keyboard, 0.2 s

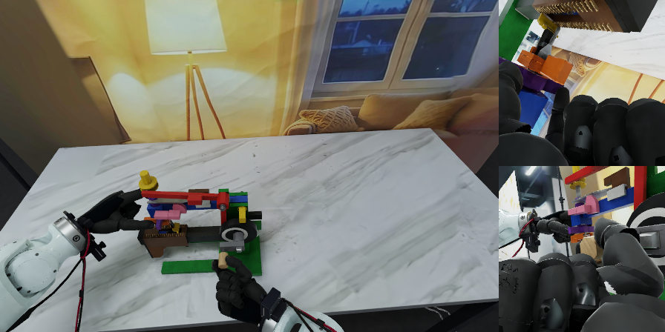R -66 545 272, -27 -46 85, 90 -44 4, 15, tips 22 -131 198, 27 -142 195, -1 -111 118, 8 -116 107, 22 -114 97. L -238 527 379, 95 31 -4, 6 -5 100, 45, tips -23 128 201, -11 173 196, -10 125 107, -2 127 93, 8 125 80. Camera 704, -1 70 72, 100 2 0

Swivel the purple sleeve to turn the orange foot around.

R> x15 L> a20 r4 x1
